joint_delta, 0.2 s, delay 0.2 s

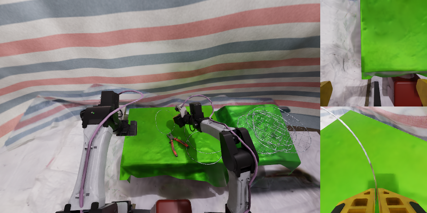R joints 16 121 82 1 -30 -13, 510 1 80, 51 67 -54, 73 -67 -13, 3. L joints 5 79 94 -81 -1 1, 289 260 262, 40 5 -91, 7 -100 -2, 94. Camera -54 67 790, 68 3 -73, 4 -100 -1

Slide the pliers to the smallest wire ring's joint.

R441497511621422426497 L352554439579354258500
